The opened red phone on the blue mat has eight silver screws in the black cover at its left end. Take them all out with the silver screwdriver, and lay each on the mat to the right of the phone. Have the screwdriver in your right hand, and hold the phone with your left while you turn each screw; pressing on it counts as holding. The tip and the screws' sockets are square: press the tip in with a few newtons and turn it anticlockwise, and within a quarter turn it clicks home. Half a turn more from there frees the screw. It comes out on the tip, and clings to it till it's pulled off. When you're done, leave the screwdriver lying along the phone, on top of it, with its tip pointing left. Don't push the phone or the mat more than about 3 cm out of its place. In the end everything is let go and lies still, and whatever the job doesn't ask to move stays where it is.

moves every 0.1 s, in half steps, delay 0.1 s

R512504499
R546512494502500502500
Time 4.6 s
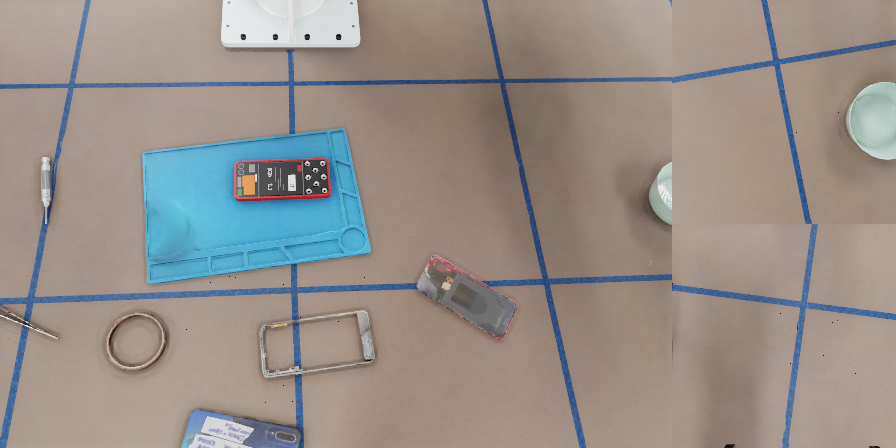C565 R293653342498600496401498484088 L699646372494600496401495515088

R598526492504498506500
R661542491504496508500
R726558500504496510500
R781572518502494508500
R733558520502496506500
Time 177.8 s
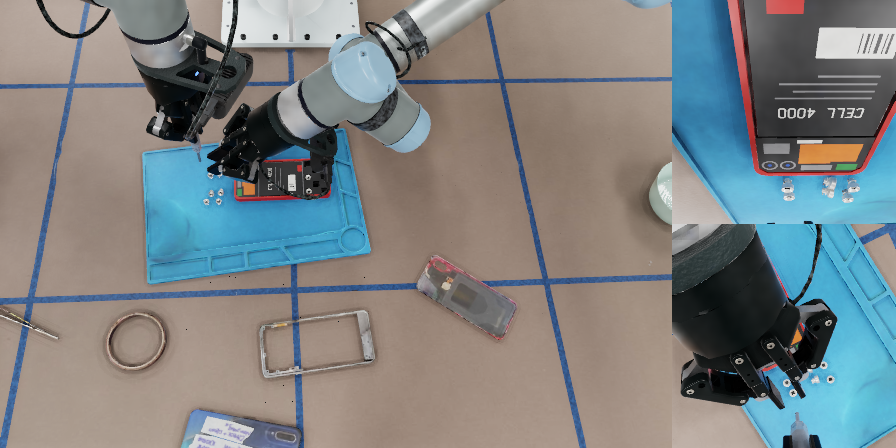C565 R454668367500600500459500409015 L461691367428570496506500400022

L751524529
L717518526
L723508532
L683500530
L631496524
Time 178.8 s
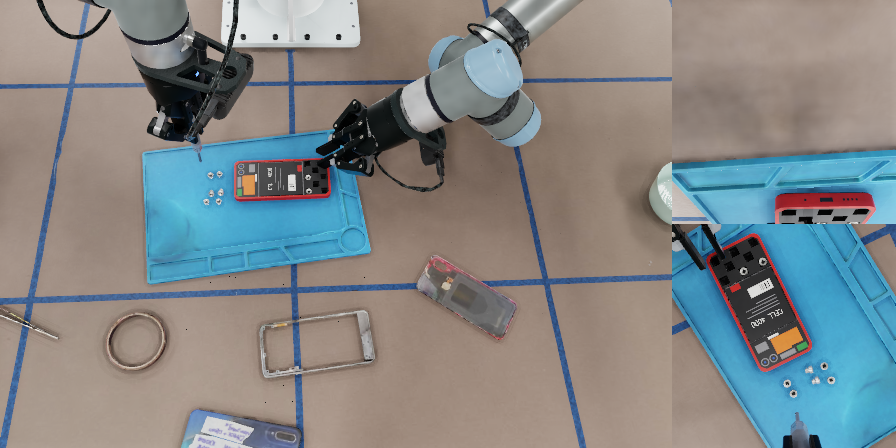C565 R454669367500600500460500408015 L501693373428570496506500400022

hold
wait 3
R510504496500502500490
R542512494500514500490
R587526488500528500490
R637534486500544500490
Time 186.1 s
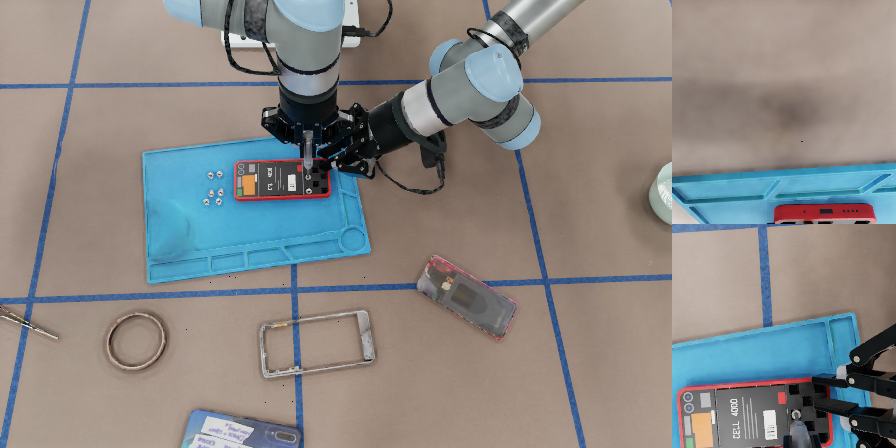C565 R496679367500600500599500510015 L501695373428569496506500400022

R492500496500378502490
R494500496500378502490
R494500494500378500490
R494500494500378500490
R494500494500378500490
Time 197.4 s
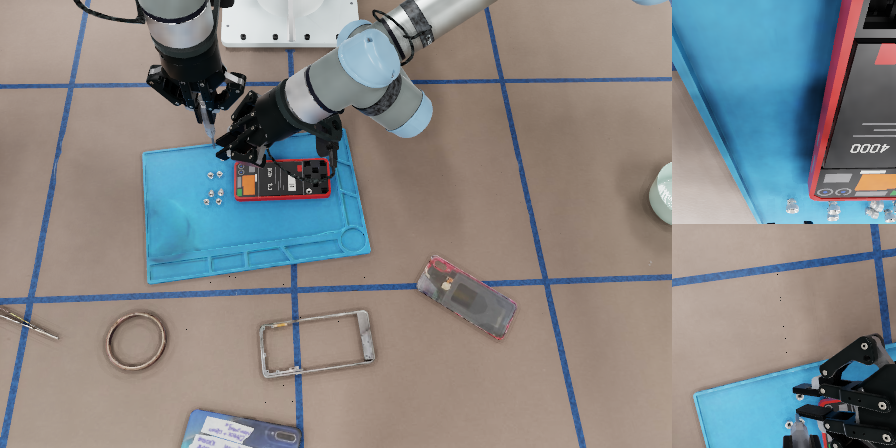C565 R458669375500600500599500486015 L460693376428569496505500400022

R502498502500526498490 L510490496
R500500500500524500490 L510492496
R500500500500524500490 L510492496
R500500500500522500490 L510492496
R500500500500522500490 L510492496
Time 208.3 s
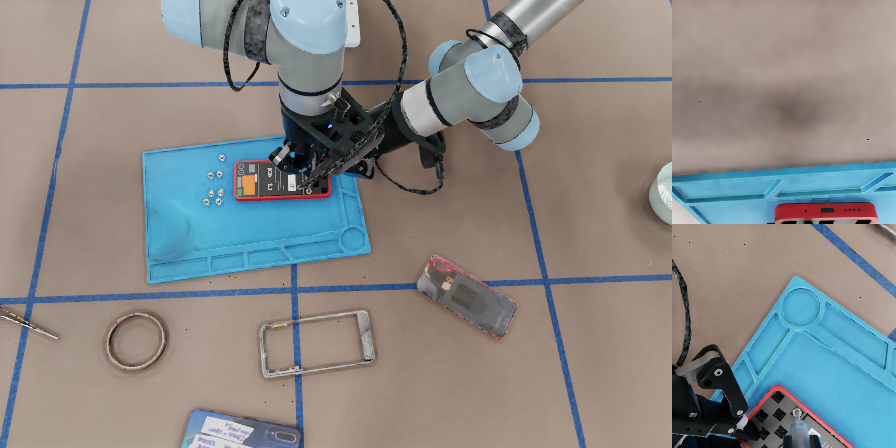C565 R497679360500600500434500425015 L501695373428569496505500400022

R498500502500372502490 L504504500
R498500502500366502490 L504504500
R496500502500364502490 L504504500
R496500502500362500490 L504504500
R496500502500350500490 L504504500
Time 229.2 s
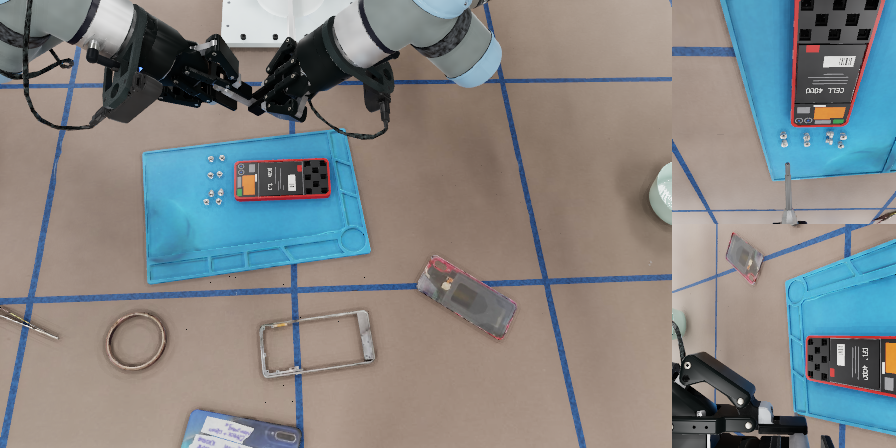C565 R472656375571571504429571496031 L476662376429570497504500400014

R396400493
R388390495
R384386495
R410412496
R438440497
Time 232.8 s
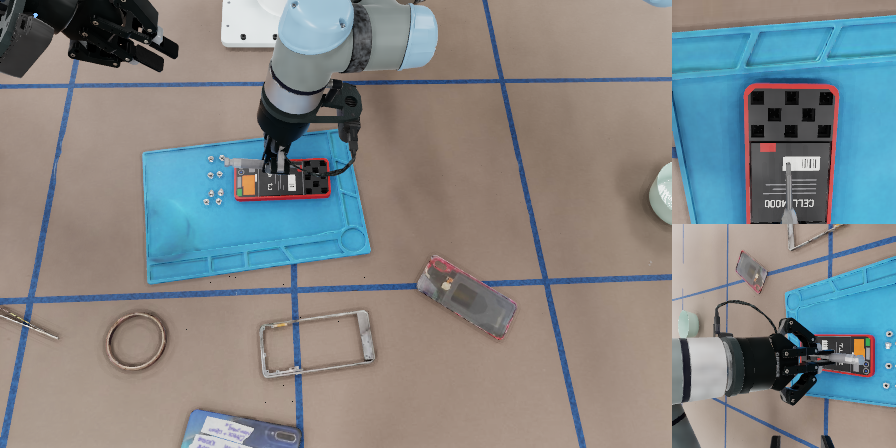C565 R452637374570571504429570497031 L482690365487599498507499400014

L538520500506502462490
L526512501505502476490
L516506501503502486490
L508504500502500492490
L504502500
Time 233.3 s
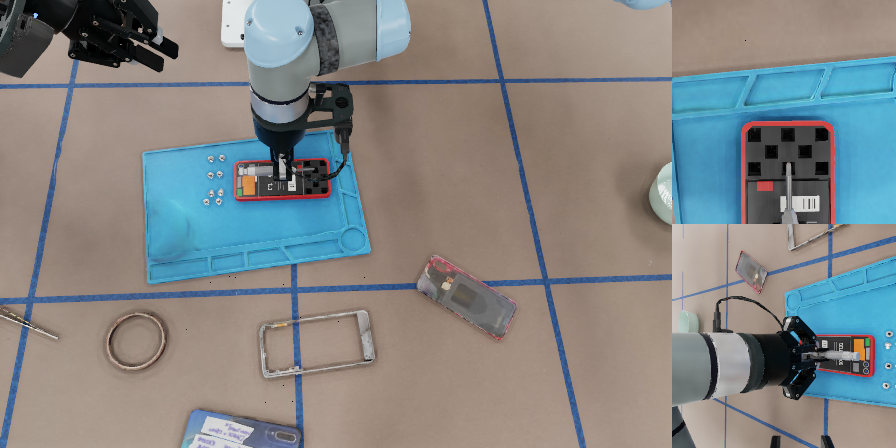C565 R452637374570571504429570497031 L486692365499600500506500400014

hold
L502504500
L500506500
L500506500
L500508500
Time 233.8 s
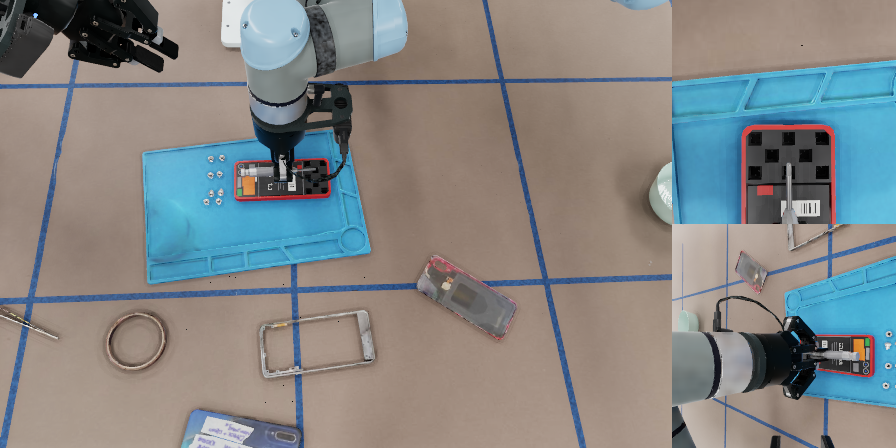C565 R452637374570571504429570497031 L486693366501600501506501400014

L498506498
L498506498
L498506498
L498506500
L498506500
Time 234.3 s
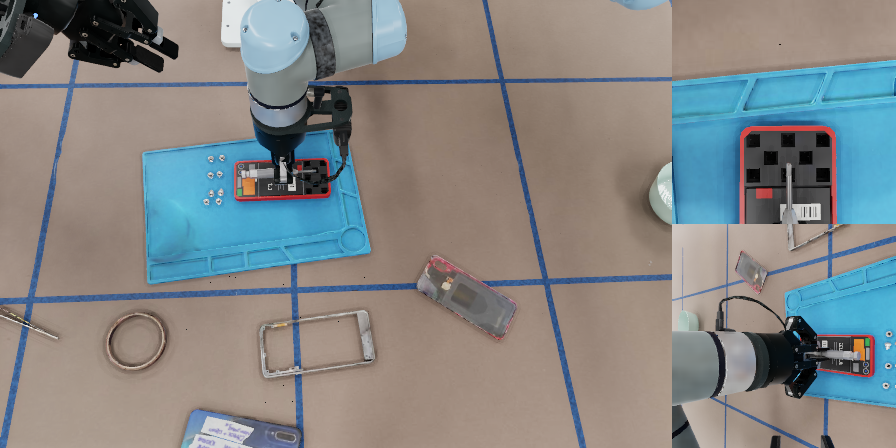C565 R452637374570571504429570497031 L486694365501600501506501400014

L498508500
L498508500
L498506500
L498506500
L498504500
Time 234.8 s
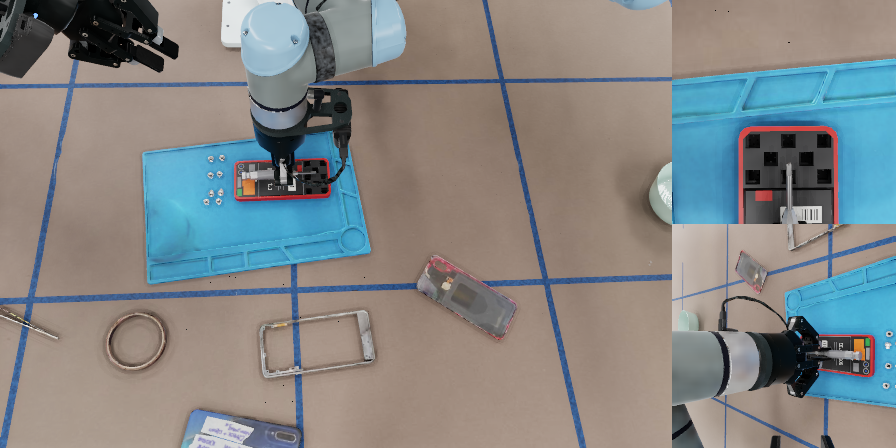C565 R452637374570571504429570497031 L486695365501600501506501400014

L498504500
L498504500
L498504500
L498504500
L498504500
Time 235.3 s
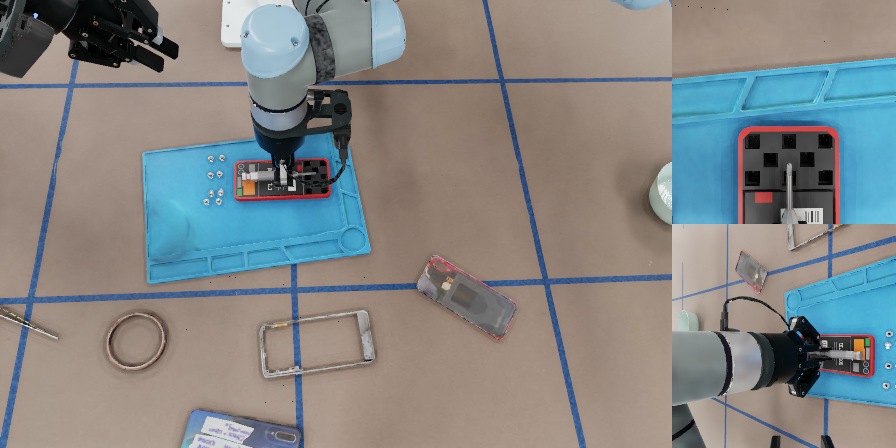C565 R452637374570571504429570497031 L486696365501600501506501400014

L498504500
hold
hold
hold
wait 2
L500500500500500502516
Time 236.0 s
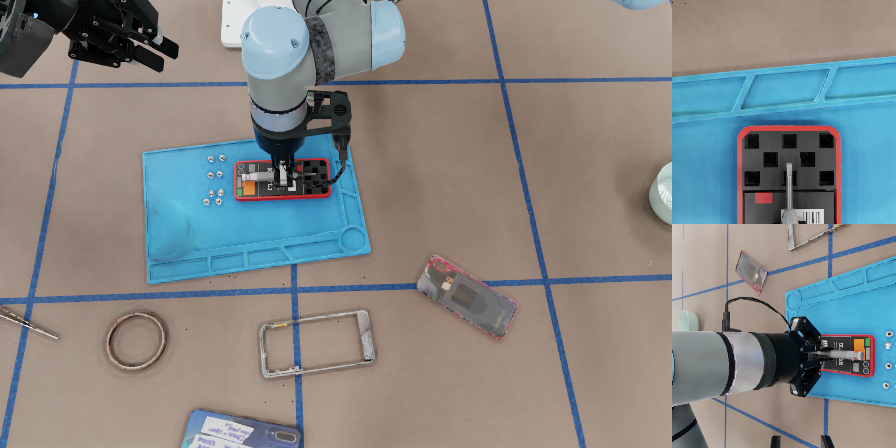C565 R452637374570571504429570497031 L486696365501600501506500400014

L500500500500500502516
L502500500500500500516
L502500500500500500516
L502476500500500500514
L502450500
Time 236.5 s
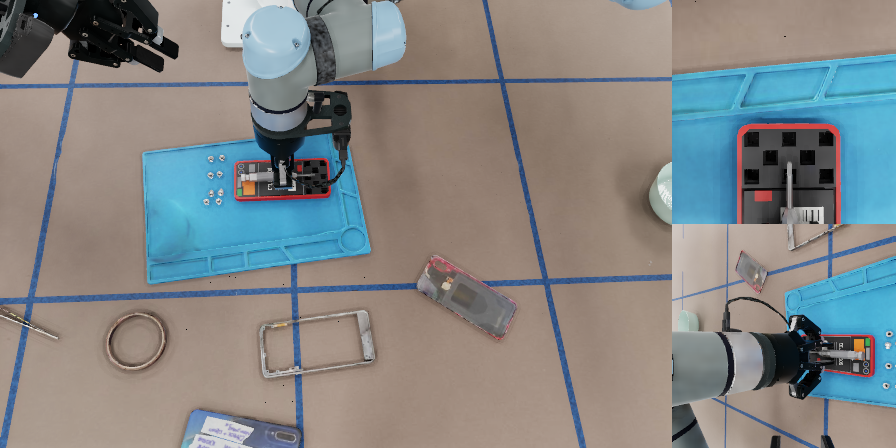C565 R452637374570571504429570497031 L486696365500600500506500400030

L502408500
L502370498
L522348499
L542336500
L538372500
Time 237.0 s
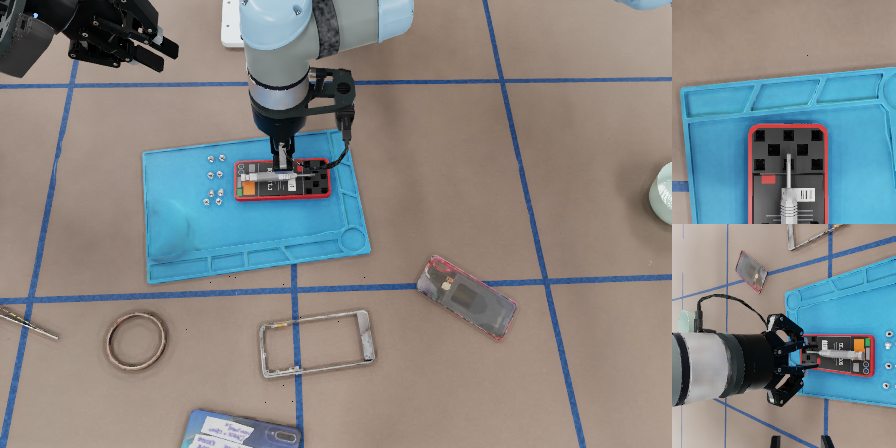C565 R452637374570571504429570497031 L487680366500600500506500400030

L534414500
L522452499
L512476499
L506488498
L504494498
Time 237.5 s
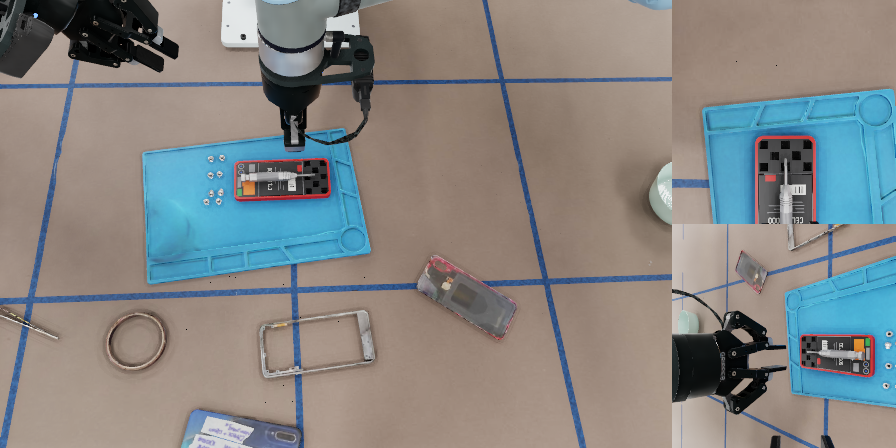C565 R452637374570571504429570497031 L491669366500600500506500400030

hold
hold
L498504498
L498504500
L498504500
L498504500
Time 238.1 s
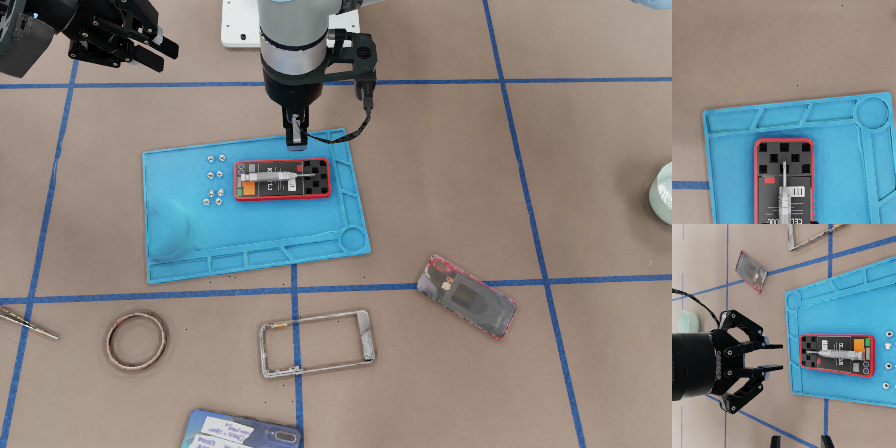C565 R452637374570571504429570497031 L491669366500600500506500400030

hold
hold
hold
hold
hold
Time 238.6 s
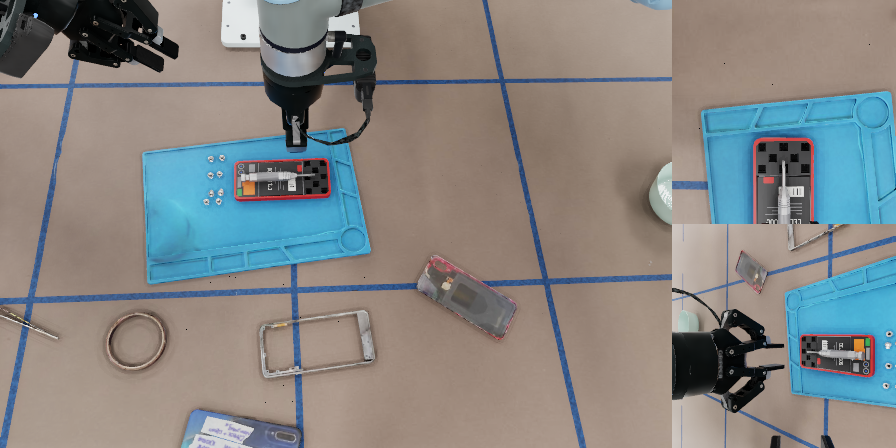C565 R452637374570571504429570497031 L491669365500600500506500400030

hold
hold
hold
hold
hold
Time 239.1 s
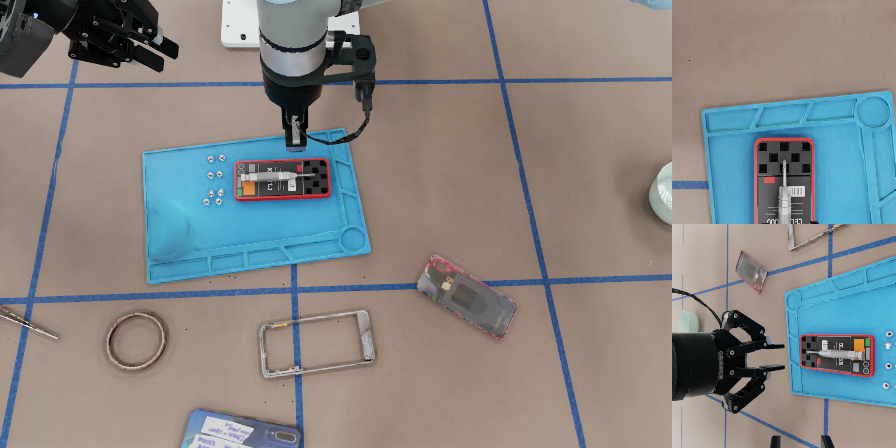C565 R452637374570571504429570497031 L491669366500600500506500400030

hold
hold
hold
hold
hold
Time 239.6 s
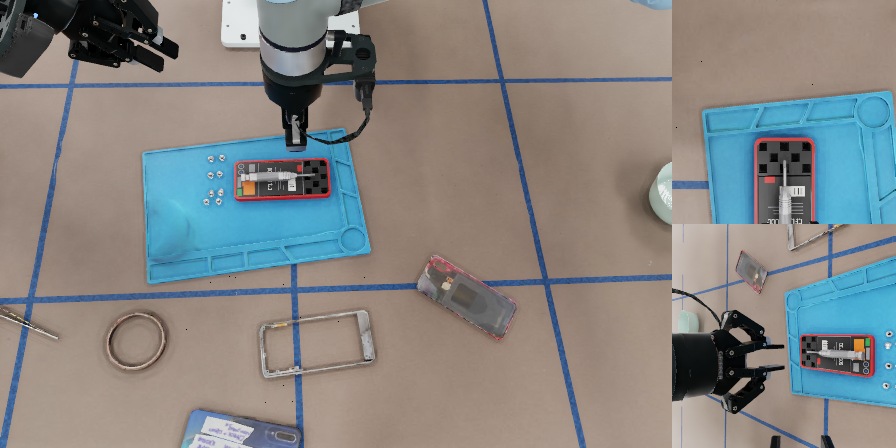C565 R452637374570571504429570497031 L491669366500600500506500400030

done
